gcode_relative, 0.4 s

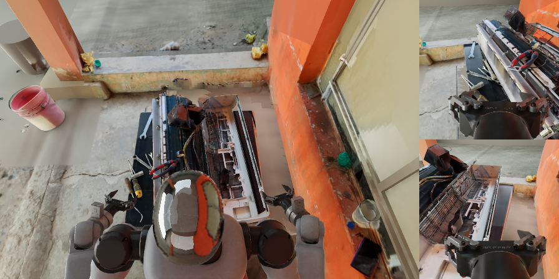R 299 -340 216, 79 22 -58, 27 -96 0, 102. L 297 335 207, 77 -24 -59, -27 -96 3, 102. Camera -142 -33 1331, 54 -2 -84, -3 -100 0

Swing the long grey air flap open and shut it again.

T2 G91 G1 X2.5 Y-19.6 Z-11.8 A-8.7 B7.7 C0.5 S80.3
